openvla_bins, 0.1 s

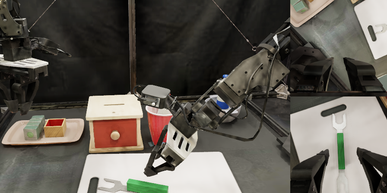R 14 139 610, -61 65 45, 28 -36 89, 50. L -271 27 630, 1 93 37, 89 16 -43, 20. Camera 441, 0 -93 -37

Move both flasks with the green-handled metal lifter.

128 128 128 128 128 128 206 128 128 128 128 128 128 83
